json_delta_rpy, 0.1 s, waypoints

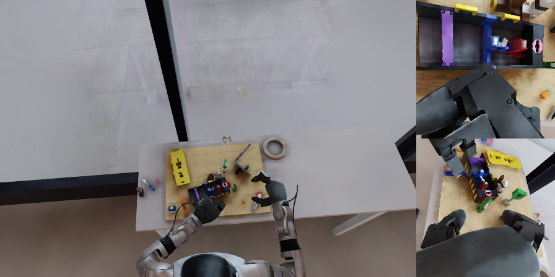R 309 -183 150, 30 75 -59, 90 -3 43, 54, tips -14 43 129, -15 106 126, -47 34 57. L 276 -25 49, 36 -25 -90, 28 -89 36, 11, tips 22 69 118, 26 87 123, 51 33 44. Camera -41 -21 1173, 49 0 -87, -3 -100 -2

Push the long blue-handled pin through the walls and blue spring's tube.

{"right": {"position": {"x": 0.0, "y": 0.2, "z": -0.2}, "rotation": {"roll": -0.2, "pitch": 0.4, "yaw": -0.1}, "grip": 0.63, "thumb": {"thumb_x": 0.1, "thumb_y": 0.5, "thumb_z": 0.0}, "index": {"index_x": 0.2, "index_y": -0.8, "index_z": -0.1}}, "left": {"position": {"x": 5.0, "y": 1.5, "z": 0.9}, "rotation": {"roll": -0.3, "pitch": 0.0, "yaw": 0.0}, "grip": 0.00, "thumb": {"thumb_x": 0.0, "thumb_y": 0.2, "thumb_z": -0.2}, "index": {"index_x": 0.1, "index_y": 0.4, "index_z": 0.1}}}
